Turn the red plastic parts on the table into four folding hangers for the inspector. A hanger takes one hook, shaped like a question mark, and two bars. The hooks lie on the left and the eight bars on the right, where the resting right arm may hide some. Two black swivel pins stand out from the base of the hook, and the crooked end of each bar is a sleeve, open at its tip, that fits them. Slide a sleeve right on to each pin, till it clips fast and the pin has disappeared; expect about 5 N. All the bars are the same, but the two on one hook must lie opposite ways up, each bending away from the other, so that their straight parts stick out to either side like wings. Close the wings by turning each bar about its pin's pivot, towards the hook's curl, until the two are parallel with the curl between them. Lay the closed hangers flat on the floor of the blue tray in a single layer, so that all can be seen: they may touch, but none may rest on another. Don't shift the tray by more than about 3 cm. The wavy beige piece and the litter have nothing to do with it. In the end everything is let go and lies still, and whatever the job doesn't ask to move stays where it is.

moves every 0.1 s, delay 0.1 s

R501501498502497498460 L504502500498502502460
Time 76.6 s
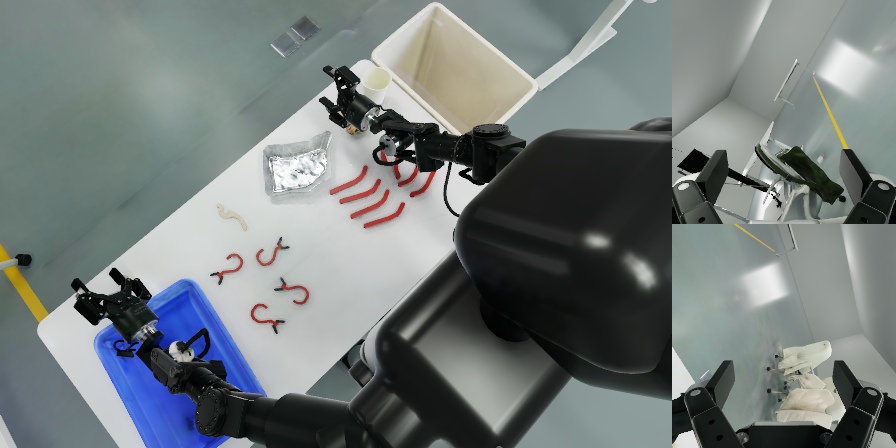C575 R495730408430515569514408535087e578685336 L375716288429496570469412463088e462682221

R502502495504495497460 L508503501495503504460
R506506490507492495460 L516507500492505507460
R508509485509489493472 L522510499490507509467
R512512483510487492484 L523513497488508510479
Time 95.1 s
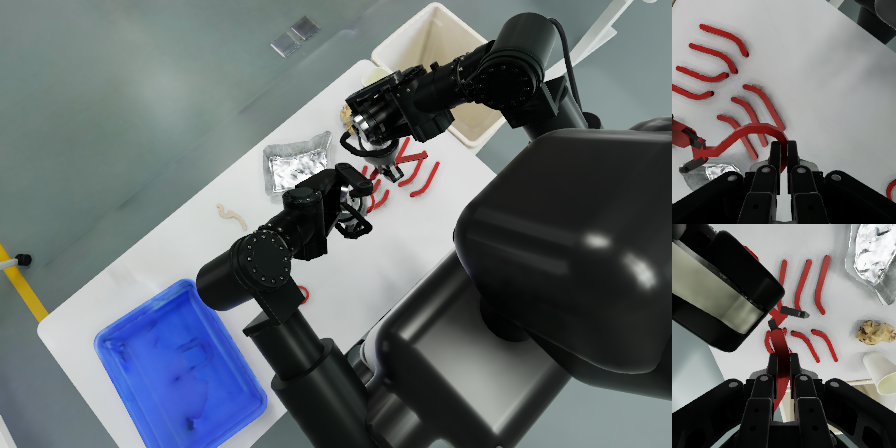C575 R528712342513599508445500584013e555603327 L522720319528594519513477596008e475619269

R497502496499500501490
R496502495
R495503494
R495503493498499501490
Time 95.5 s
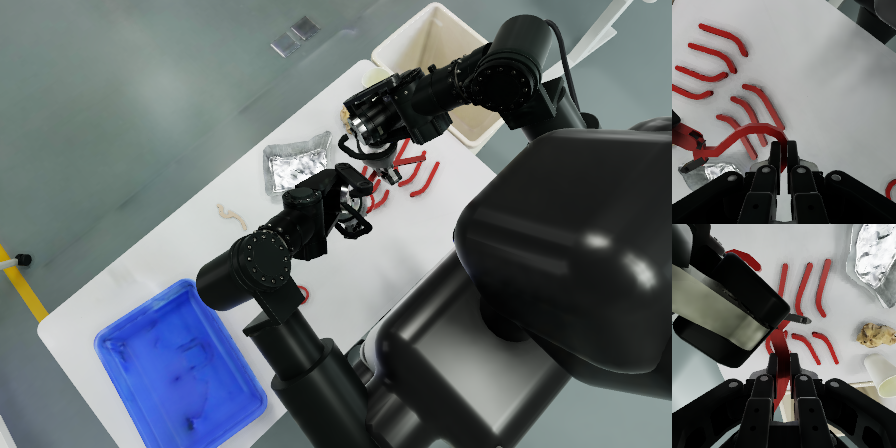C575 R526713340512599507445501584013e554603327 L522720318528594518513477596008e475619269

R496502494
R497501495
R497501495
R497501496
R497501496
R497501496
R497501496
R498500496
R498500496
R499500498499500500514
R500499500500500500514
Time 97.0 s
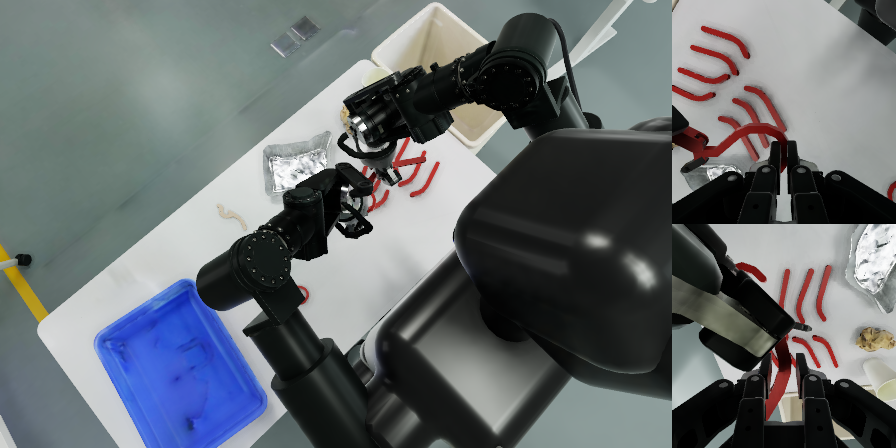C575 R526710340509599505443501582025e556602328 L522719319528594519513477596008e475619269

R497495512496491511500 L499501500500500499494
R496495518497488512500 L499500500501500499494
R495496523499486511500 L499500499502500498494
R495498525501486510500 L500499497503501498494
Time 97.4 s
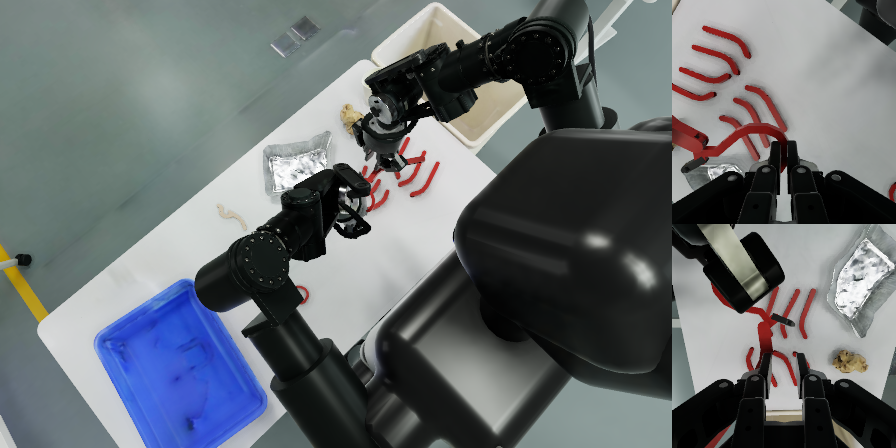C575 R523708347491600501428493569025e564600334 L522719319529593520513475596008e474619268

R495500527503485509500 L499498496504501497494
R494501528504485508500 L499497496504502497494
R494502529504485507500 L498496495505502497494
R495503529505484506500 L498495494506502496494
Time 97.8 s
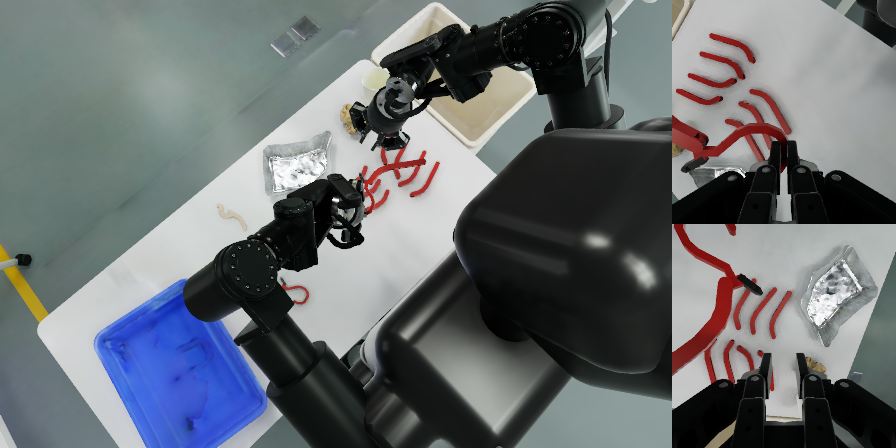C575 R520708357480598502416482551025e568601338 L522718317533591524515470594008e471619265

R496505528505484506500 L497494493506502495494
R496506527505484505500 L496494493506501495494
R497507527506484504500 L496493492506501495494
R496508525506484504500 L496493492506502495494
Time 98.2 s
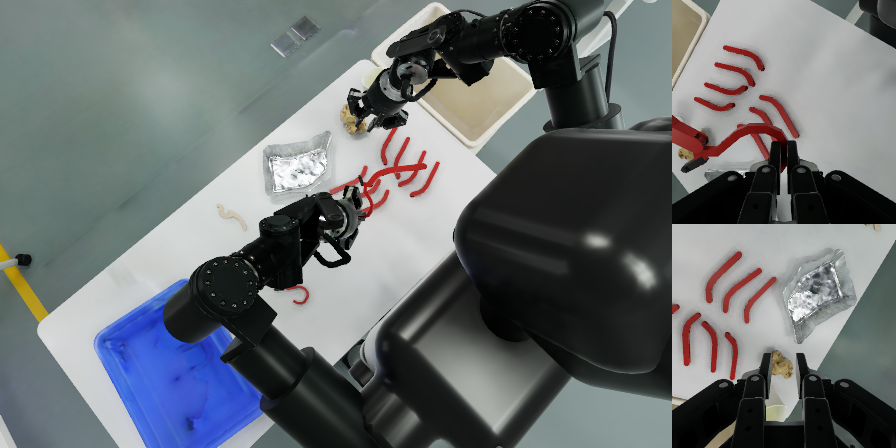C575 R517710369470595504407470523025e570605343 L520715314540586532516459590008e465618259

R497510523506484504500 L496493492507502495494
R498511523506484503500 L496492492507501495494
R500512520506484502500 L496492491506501495494
R500513519506483503500 L495492492506502496494
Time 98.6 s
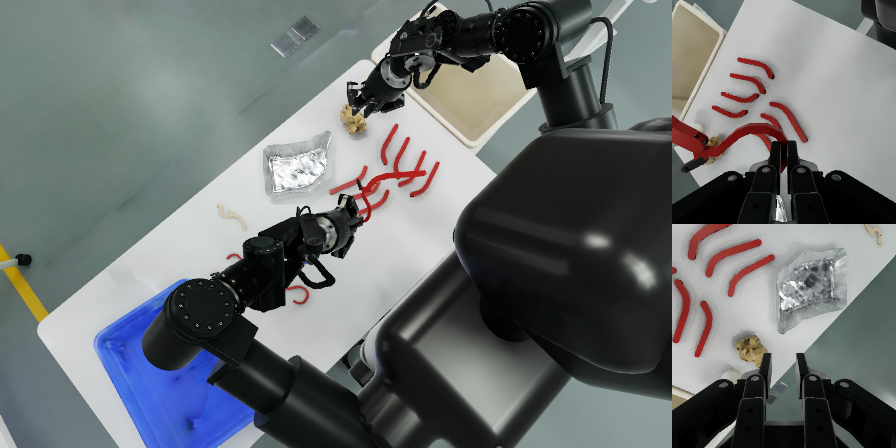C575 R515713377465594505406465499025e569610346 L519712311545581538516451586008e460618253

R500514516506483502500 L495492492506502495494
R501515515506484502500 L496492492506501495494
R501515510506483502500 L495492492506501495494
R503517509506483501500 L496492492506502495494
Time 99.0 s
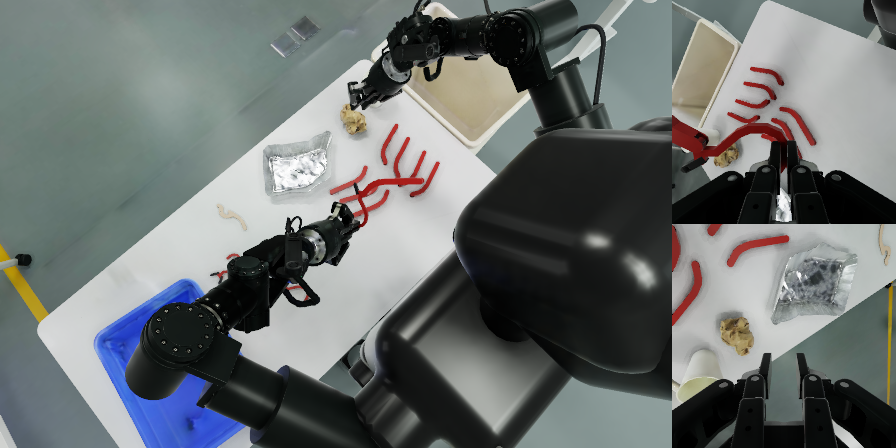C575 R515717383460592504412463471025e569617349 L517709307551574543515443580008e456619246

R503518506505483501500 L495492492506501495494
R504518504505483501500 L496492492506501495494e489507478
R505519501506483501500 L495492493507501495494
R505520499506483501500 L495492493507501494494
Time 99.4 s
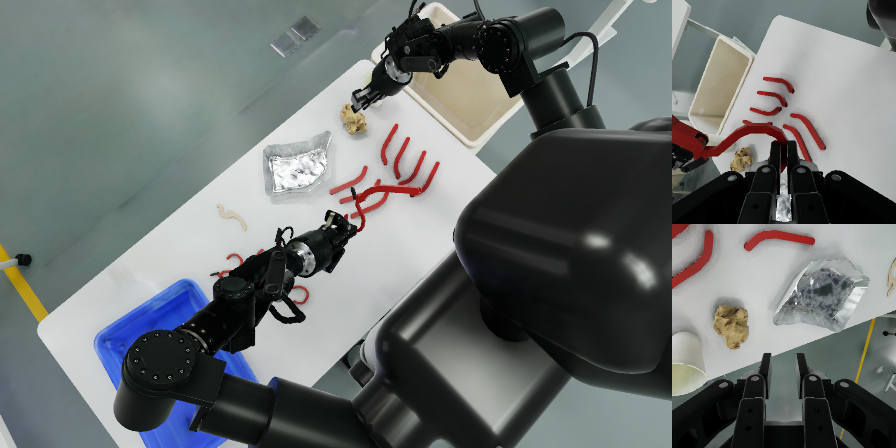C575 R516725385458591501426466443025e568625351 L515705304558565549514433573008e452621237

R505521496505482500500 L495493492506501495494
R506520494505482500500e503517505 L495493493505501495494
R507521491505482500500e505515505 L496493493505501495494
R507521490505483501500 L495493494506501495494
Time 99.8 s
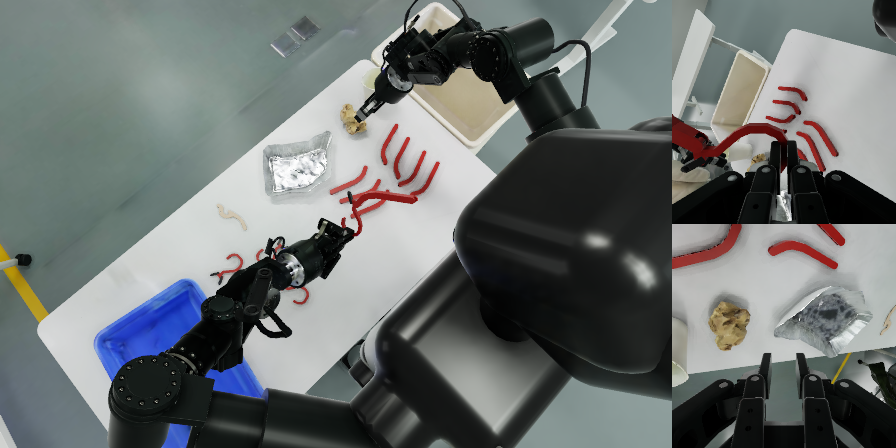C575 R518733382458591497445472422025e568631352 L513702301563557553511426567008e450623231

R507521487505483501500 L496494494506501495494
R508521484505482500500 L495495494505501496494
R509522481504482499500 L496495494505501496494
R509522480504482499500e503512502 L496494496505501496494
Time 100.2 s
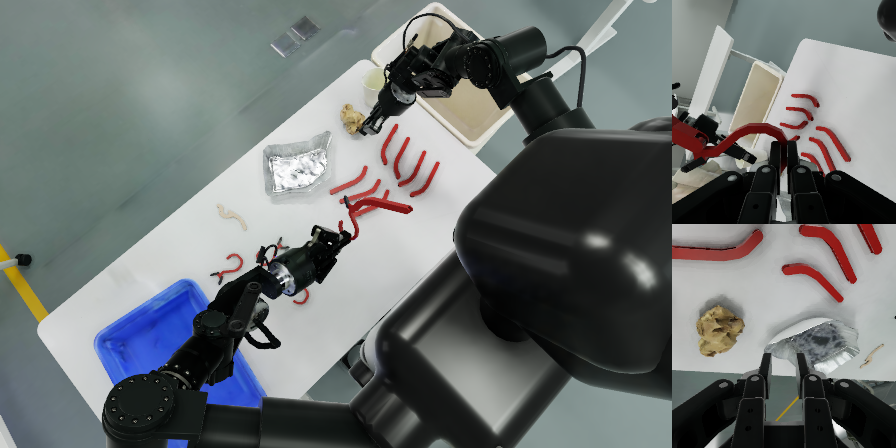C575 R521741377458591494467479408025e568636353 L512699298568549555509420560008e448625226

R510522479504482499500e504512503 L496495495505501495494
R510520479504484500500 L496495496505501495494
R510519478504483500500 L497496496505501496494
R509519476503483499500 L497496496505501496494
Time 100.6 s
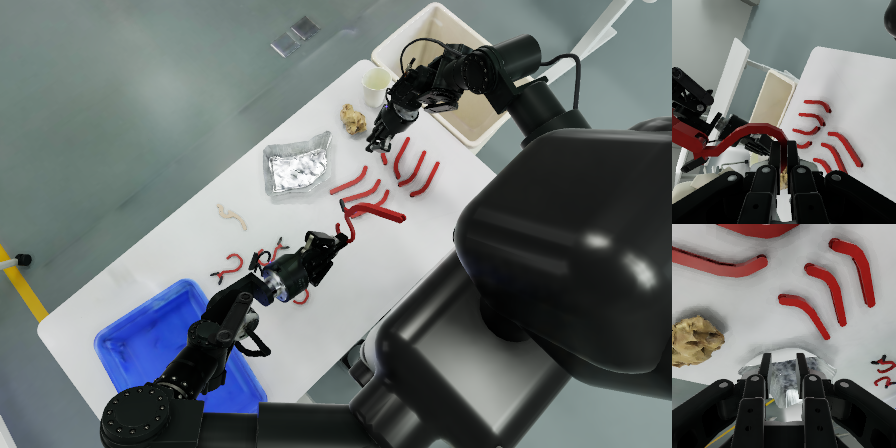C575 R524748369461591490490485402025e567640353 L510697297571541557506416554008e448627223

R509519477503483499500 L497496496504501496494
R510518476503482499500 L497496497504501496494
R510518475504482499500 L498496497505501496494
R509517475504482499500 L498497496505501496494
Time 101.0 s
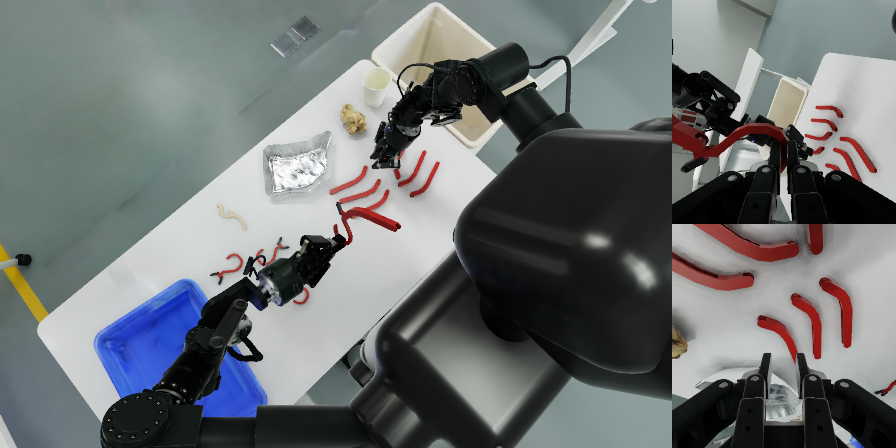C575 R529757359465593486518492402025e564644351 L509695295574533558502412547008e447631221

R509516475503483498500e495508496 L498497496505501495494
R509515476503483498500e496508496 L498497497505501495494
R507513479502484499500 L498498497505501496494e499518489
R506511481502485499500 L499498497505501496494e499520487
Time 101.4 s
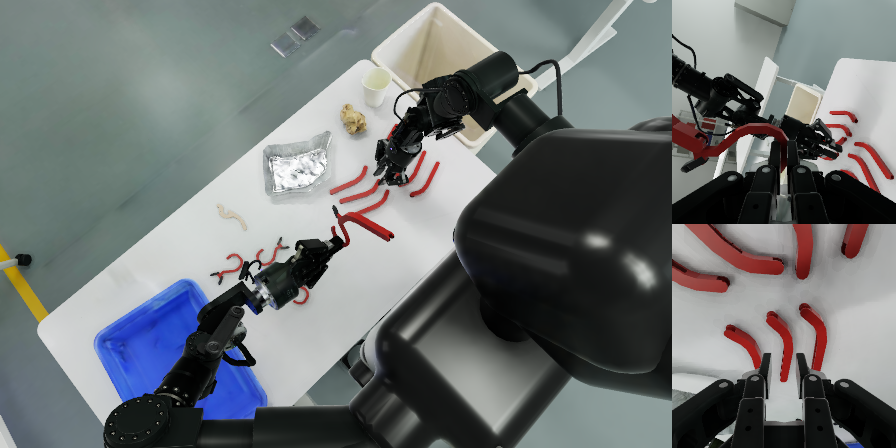C575 R532762351471594484540496408025e561646349 L508693294577524559499408540008e446634219

R504506489501491499500 L498503495501500496494
R503505489501492499500 L499501497502501496494
R504506490502490499500 L500498499504501496494
R503505490501491499500e502503501 L501499498503501497494e501516490
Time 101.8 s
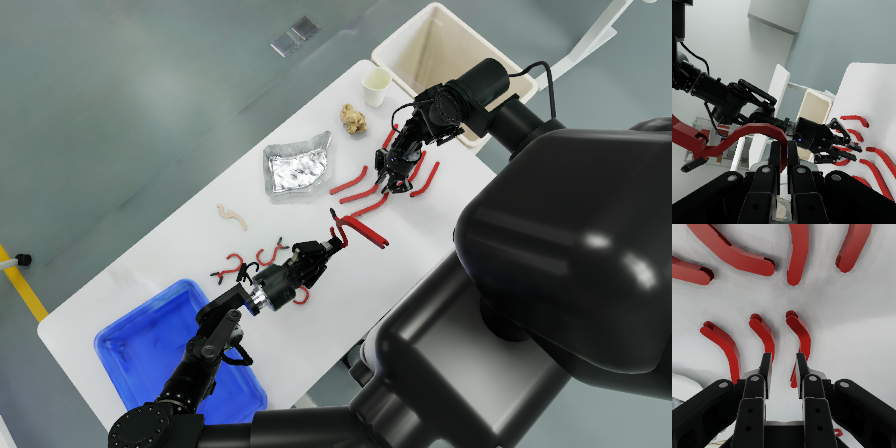C575 R534765347475595482553498415025e559648347 L507693293579518559495406535008e446640216

R503504492501491499500e504502503 L501499498502501497494e501517488
R503503495501493500500 L499503496501500497494
R502503495501493500500 L500502497501500497494
R502502495501494499500 L500500498501500498494
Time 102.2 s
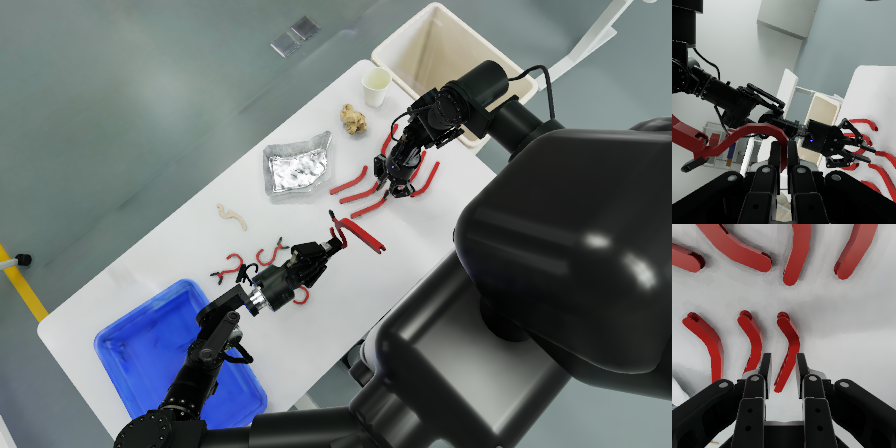C575 R535766344478596481563500423025e558649347 L507693293580513559492405531008e447645214

R502503494501492499500 L501500499502501498494e502513493
R502503494502488499500e500502500 L500499499503501497494e503517492
R501502496501491499500e503501502 L501504496
R500501498501494499500 L501501498501501498494
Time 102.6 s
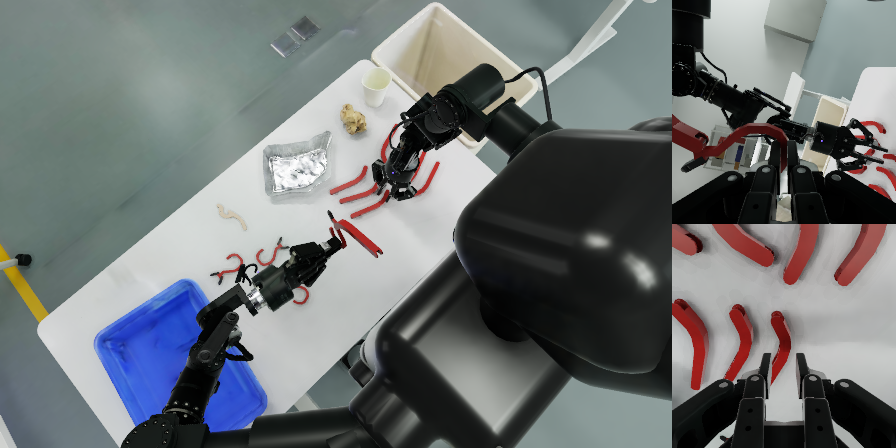C575 R536767342482596481573500432025e557649345 L507693293581509558491405528008e447649212

R501501499502492499500 L501499499502501498494
R500500498501494500500 Le502510495
R500500500e504500503 Le502508494
Re505501504 L501502498
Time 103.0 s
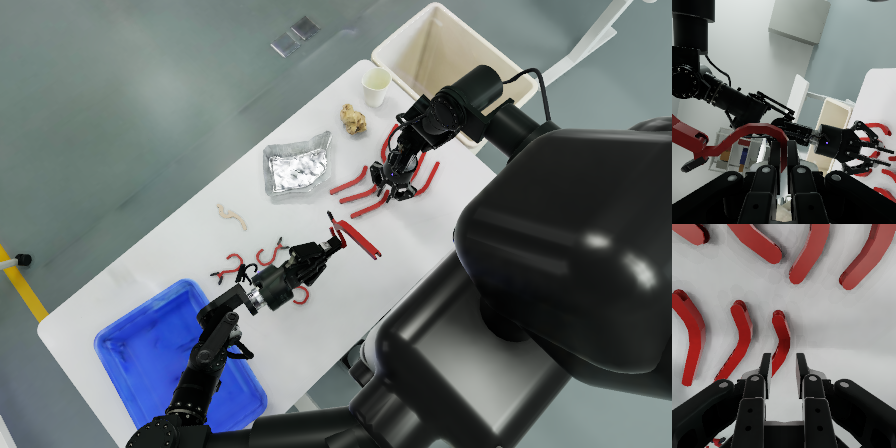C575 R536768341484597481579501439025e557649345 L507693293581507558489404527008e448651211

hold
L500497501
hold
hold
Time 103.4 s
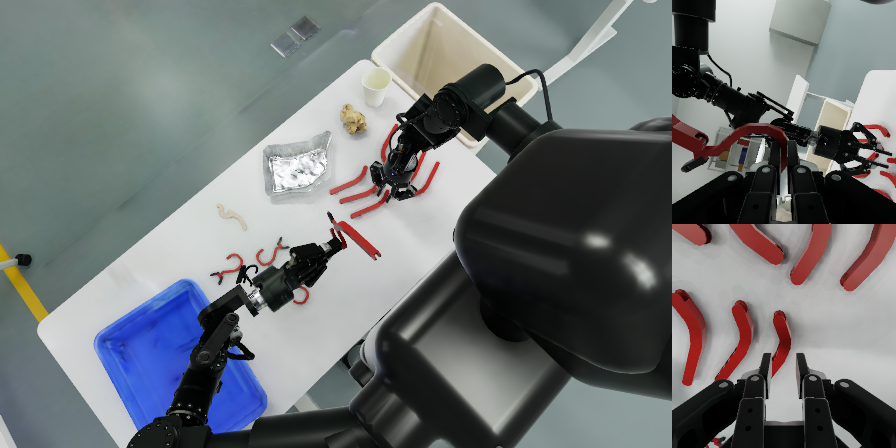C575 R536768342484597481579501438025e558649346 L507692293581507558489404527008e448652211

hold
hold
hold
R500505499
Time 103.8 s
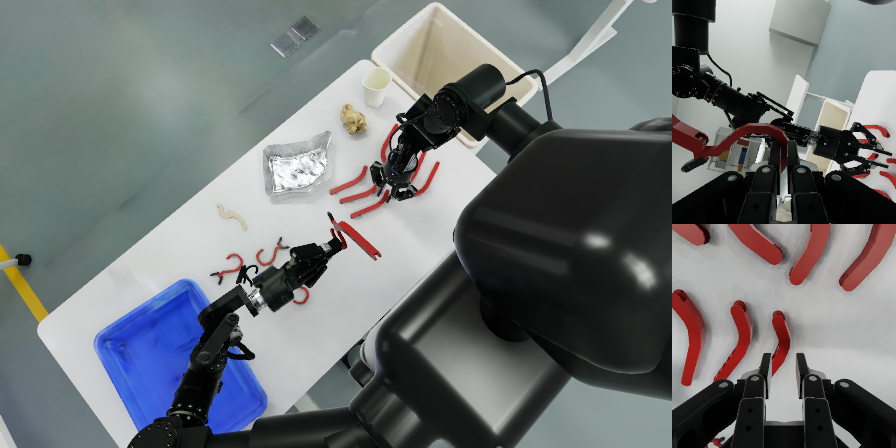C575 R536768342484597481579501438025e558650346 L507693293581507558489404527008e448652211

R500509499
R500512498
R500511498
R500508498e508509503
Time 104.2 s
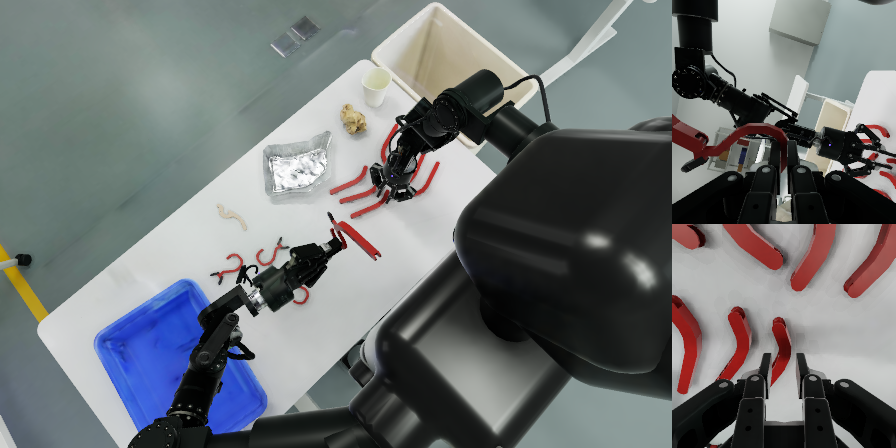C575 R536772342484597481579501438025e559653346 L507693293581507558489404527008e448652211

R500506498e509508504
R501506501
R501506500
R500506500
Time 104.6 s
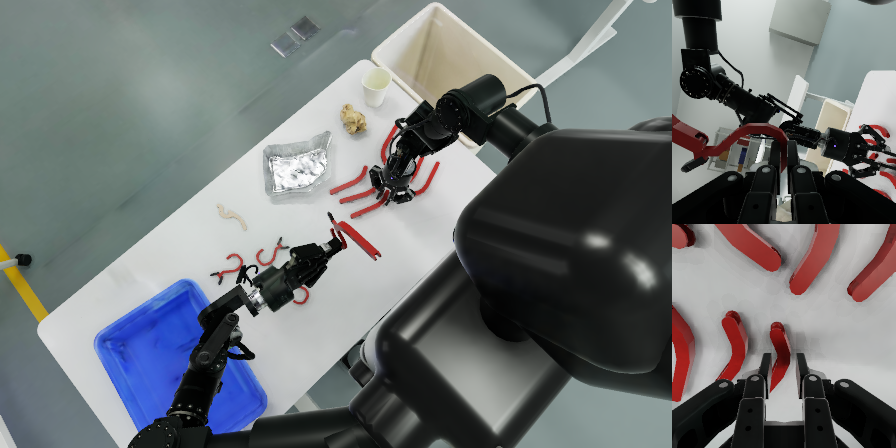C575 R536774342484597481578501438025e561656346 L507692293581507558489404527008e448652211

R499506499
R499505498
R499503498499501500474e507504503
R499501498499501500474e508503504
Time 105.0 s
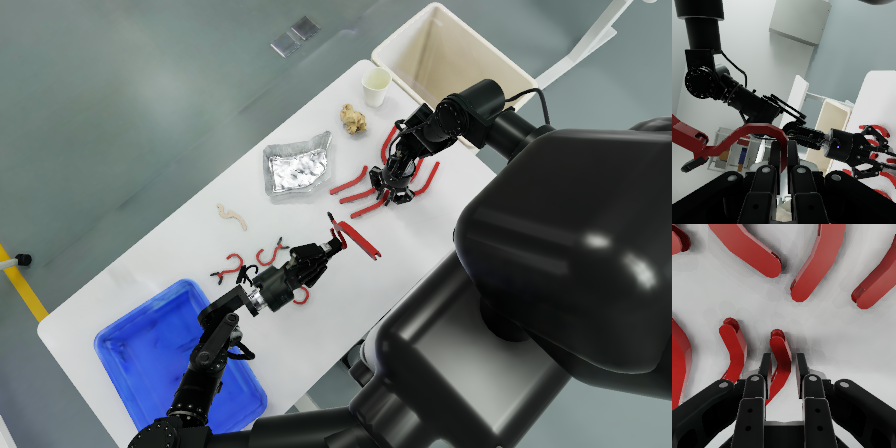C575 R536776341484597481579501438019e561658346 L507692293581507558489404527008e448652211

R501501501500501500487
R502501501500500499487
R501500500500500499487
hold
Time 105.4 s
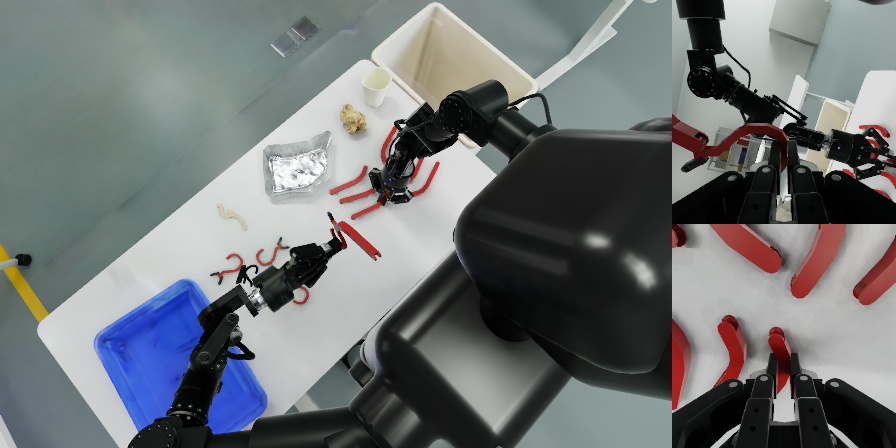C575 R536776341484597480578500438013e563659347 L507692293581507558489404527008e448652211

hold
hold
R500490500
R500480500
R496471504499504502490
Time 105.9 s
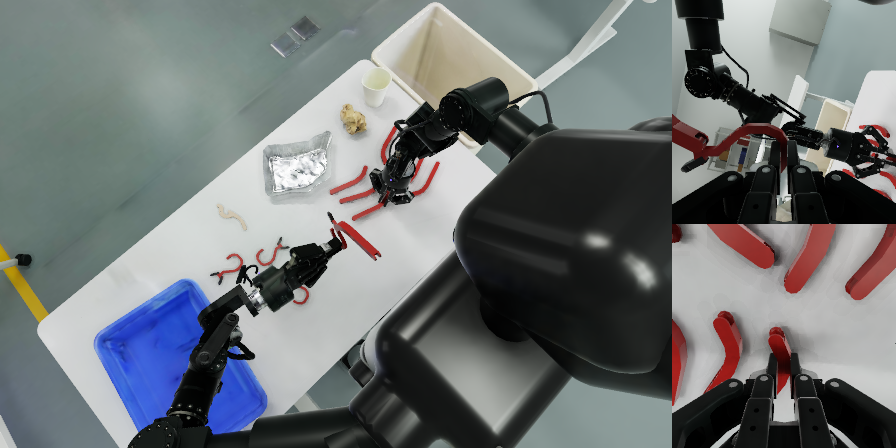C575 R536773340485597480578499438013e563655348 L507692293581507558489404527008e448652211

R493466504497508503490
R487465504494512505490
R483465503491514506490
R482466502490514506490
